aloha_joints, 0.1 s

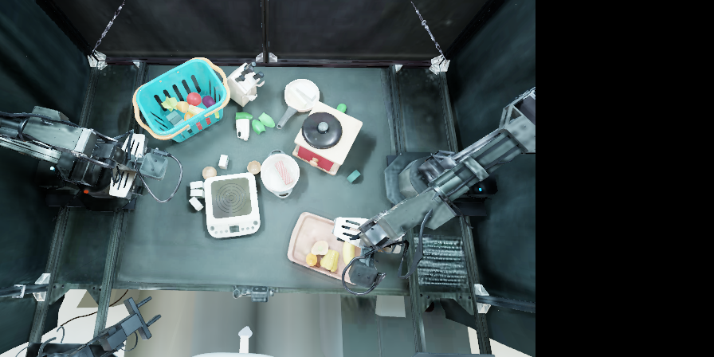R joints 36 -11 35 -1 62 -38, -168 -240 109, -3 6 -100, -26 -97 -5, 55. L joints -10 -42 50 0 66 -2, -32 282 151, -4 -25 -97, 99 -16 0, 63. Camera -234 -28 876, 27 2 -96, 2 -100 -1
[-0.174, -0.726, 0.881, 0.007, 1.148, -0.026, 1.00, 0.627, -0.199, 0.607, -0.009, 1.076, -0.668, 0.87]

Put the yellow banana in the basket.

[-0.174, -0.726, 0.881, 0.007, 1.148, -0.026, 1.00, 0.653, -0.144, 0.615, -0.001, 1.081, -0.657, 0.85]
